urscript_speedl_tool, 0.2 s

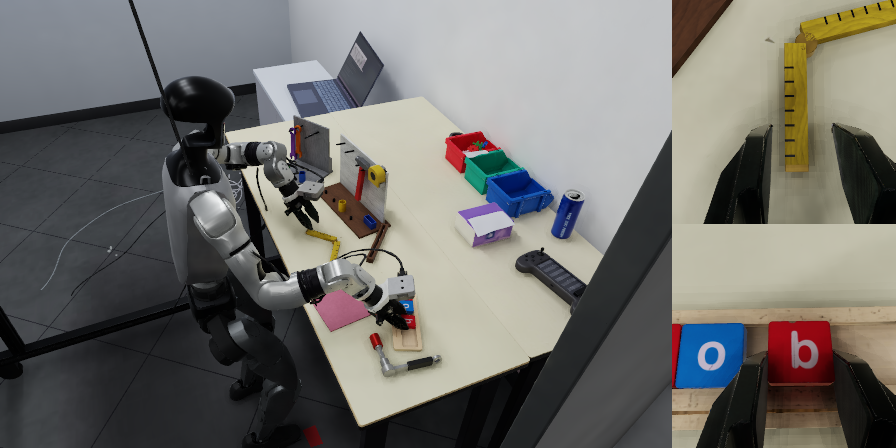R 155 898 740, 69 72 -3, -4 0 -100, 31. L -61 870 1050, 53 81 -24, -41 -1 -91, 32. Camera 913, 0 64 77, 100 0 0

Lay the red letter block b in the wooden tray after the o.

speedl(in_tool([-0.008, 0.000, 0.002, 0.02, 0.30, 0.01]), a=5) # right
rq_move(254) # right
speedl(in_tool([0.000, 0.000, 0.000, 0.00, 0.00, 0.00]), a=5) # left
rq_move(157) # left
